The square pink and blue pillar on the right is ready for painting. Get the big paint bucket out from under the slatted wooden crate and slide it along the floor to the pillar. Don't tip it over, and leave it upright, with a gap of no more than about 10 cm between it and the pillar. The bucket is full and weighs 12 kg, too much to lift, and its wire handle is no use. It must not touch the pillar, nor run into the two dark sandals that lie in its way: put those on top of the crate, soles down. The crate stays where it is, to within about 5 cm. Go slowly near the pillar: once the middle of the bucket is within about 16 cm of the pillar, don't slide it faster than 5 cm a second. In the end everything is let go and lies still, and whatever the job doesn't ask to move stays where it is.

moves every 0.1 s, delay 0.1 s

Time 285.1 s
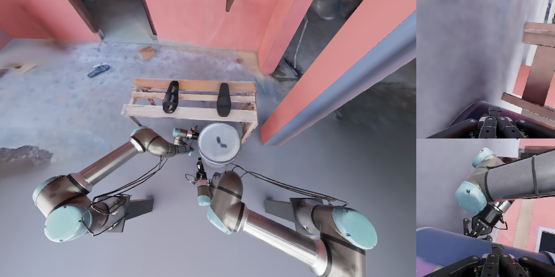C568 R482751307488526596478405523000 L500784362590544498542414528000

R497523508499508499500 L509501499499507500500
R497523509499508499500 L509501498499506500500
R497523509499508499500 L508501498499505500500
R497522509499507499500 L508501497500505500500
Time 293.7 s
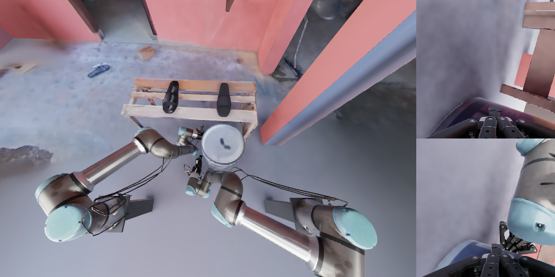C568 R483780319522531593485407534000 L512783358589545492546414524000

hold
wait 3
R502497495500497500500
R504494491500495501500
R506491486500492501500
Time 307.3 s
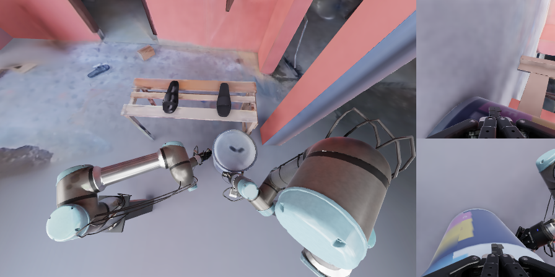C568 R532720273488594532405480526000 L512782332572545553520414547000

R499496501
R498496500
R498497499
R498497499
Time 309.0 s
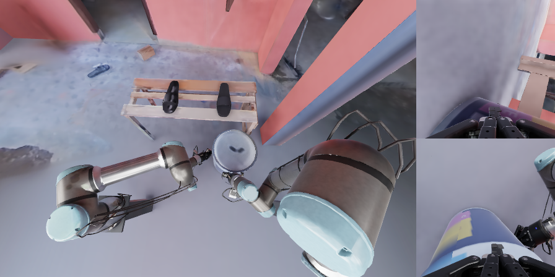C568 R531719272488593534406479527000 L511782332572545552520414547000

R485504497500511499500 L503502516500512500500
R482504500500513499500 L506502516500514500500
R480503503500514498500 L509503517500515500500
R479503505500514498500 L510504516500516500500
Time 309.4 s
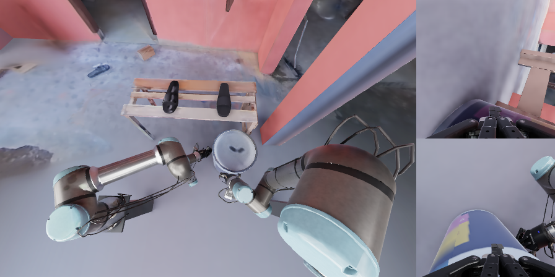C568 R527720272492593535409479536000 L513782336578545544525414544000

R479503507500515498500 L511504515500516500500
R480503509500515498500 L512504515500516500500
R480503511500515498500 L513503514500517501500
R480503512499515498500 L514503514499517501500
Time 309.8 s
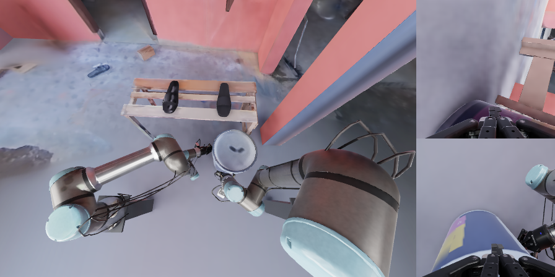C568 R522721273498594535414481547000 L516783340583545533531414540000

R480503513499515497500 L515503513499517501500
R481503514499515497500 L516503512499517500500
R481504514499515497500 L516504511499517500500
R482504514499515497500 L516504510500516500500
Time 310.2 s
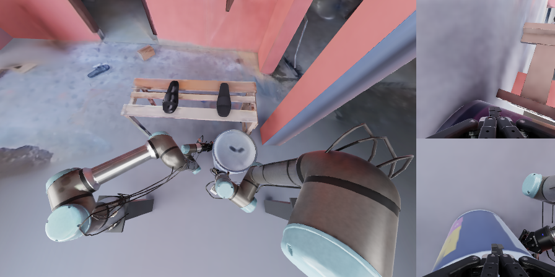C568 R517721277505594535420483558000 L520783343587545520536414536000

R487504511499512498500 L512503507500512500500
R488504511499511498500 L509503504500510500500
R490504511499510498500 L507503502500508500500
R491504511499510498500 L506503501500506500500
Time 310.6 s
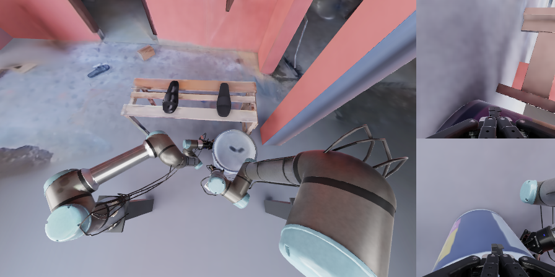C568 R514722280510594533426484566000 L524783345588545511540414532000

R491504511499510498500 L506503500500505500500
R492503511499509499500 L505503499500505500500
R493503510499509499500 L505503499499504500500
R494503509499508499500 L504503499499504500500
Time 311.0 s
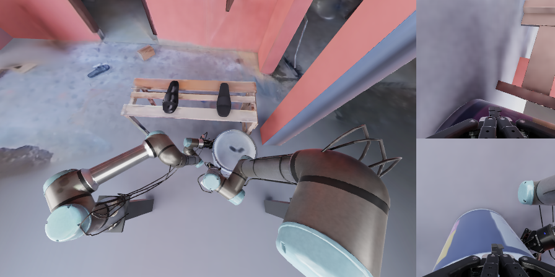C568 R512722282513594532431486571000 L525783345589545508541414530000

R496503507499506499500 L503503499
R497503507499505499500 L501503499
R498503507499504499500 L500503499
R499503507499504499500 L499503499
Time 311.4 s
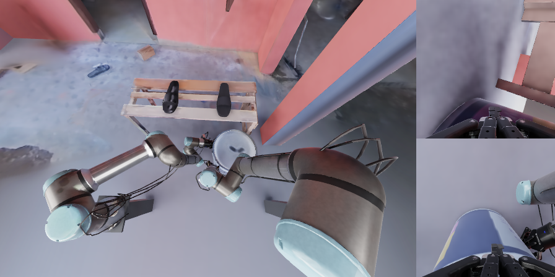C568 R510723284515594530435486575000 L526783345589545505541414530000

R499503507499504499500 L498503499
R499503506499504499500 L498503499
R499503506500504499500 L499502499
R499503505500504499500
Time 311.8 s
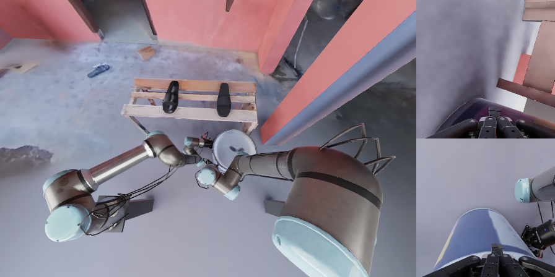C568 R510723285517594529437487577000 L526784345589545505542414530000

R500503505500503499500
R501502504
R502502504 L501499499
R503501504 L502499499
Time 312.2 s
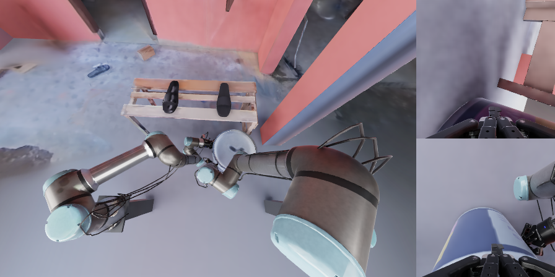C568 R510723286518594529439487578000 L526784345589545505542414530000

R503501504 L502499499
R503501504500501500500 L502498499500501500500
R503500503 L502498499
R503500503 L502498499
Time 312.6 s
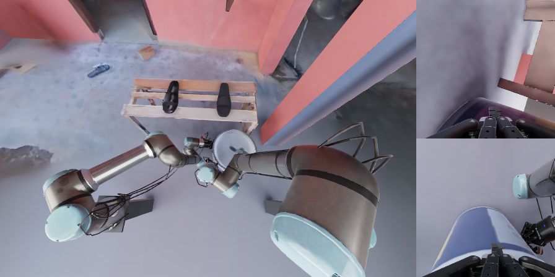C568 R510723287518594529440487579000 L526784345589545505542414530000

R503500502 L502498499
R503499503 L503497499
R503499503 L502497498
R503499503 L502498498
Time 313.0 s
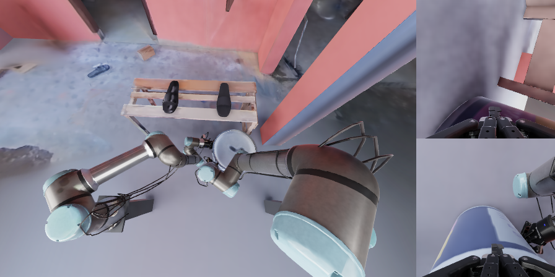C568 R511723288518594529440487579000 L526784344589545504542414530000

R502499502 L501498499
R502499501 L501499499
R502500501 L501499499
R502500501 L502499499
R501500502 L502499499
R501500502 L502499499
R501500502 L501499499
R501500502 L501499498
R502499502 L501499498
R503499503
R504498503 L500499499
R506498504 L501500499
R507497505 L501499500
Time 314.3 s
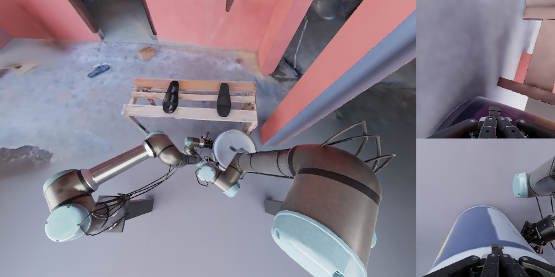C568 R511723288518594529440487579001 L526784344589546504542414530000

R509496506 L502499500
R512494506 L502497500
R514493506500500499500 L501497499500499500500
R517491504500498498500 L500496497500498500500
